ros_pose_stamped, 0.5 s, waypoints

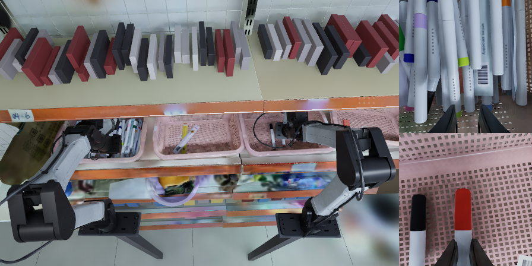R 381 -323 30, 56 -4 -83, -6 -100 1, 11. L 262 355 94, 38 -5 -92, -3 -100 5, 19. Camera -178 20 867, 55 1 -84, 1 -100 -1
right_pose: {position: {x: 0.3806, y: -0.3227, z: 0.0296}, orientation: {x: 0.955, y: -0.026, z: 0.295, w: 0.011}}
right_gripper: {position: 0.0112}
left_pose: {position: {x: 0.2617, y: 0.3550, z: 0.0937}, orientation: {x: 0.981, y: -0.010, z: 0.192, w: 0.025}}
left_gripper: {position: 0.0191}

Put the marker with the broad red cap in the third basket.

right_pose: {position: {x: 0.3856, y: -0.3219, z: 0.0214}, orientation: {x: 0.957, y: -0.016, z: 0.290, w: 0.003}}
right_gripper: {position: 0.0338}
left_pose: {position: {x: 0.2656, y: 0.3645, z: 0.0920}, orientation: {x: 0.983, y: -0.009, z: 0.182, w: 0.008}}
left_gripper: {position: 0.0186}
